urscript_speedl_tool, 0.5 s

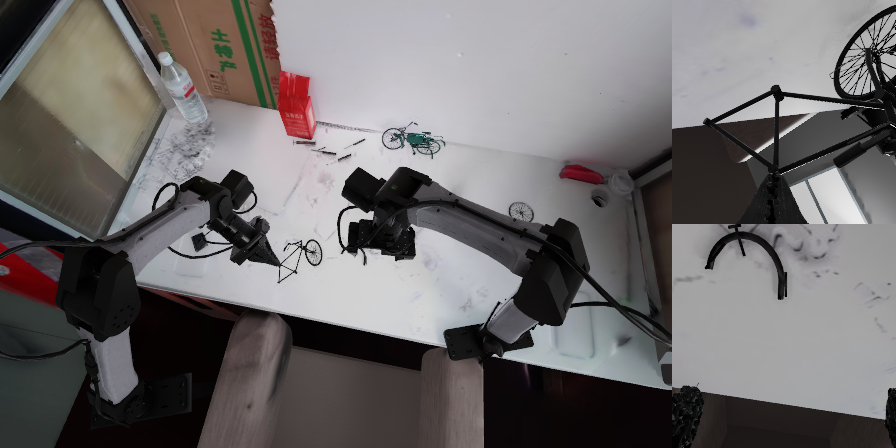R 90 735 235, -8 99 -14, 99 7 -8, 94. L -142 770 227, 66 63 -42, 74 -43 52, 2. Camera 854, 0 92 39, 100 0 0

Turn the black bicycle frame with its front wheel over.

speedl(in_tool([0.000, 0.000, 0.000, 0.00, 0.00, 0.00]), a=5) # right
rq_move(1) # right
speedl(in_tool([0.015, -0.008, 0.008, -0.02, -0.05, -0.02]), a=5) # left
rq_move(255) # left
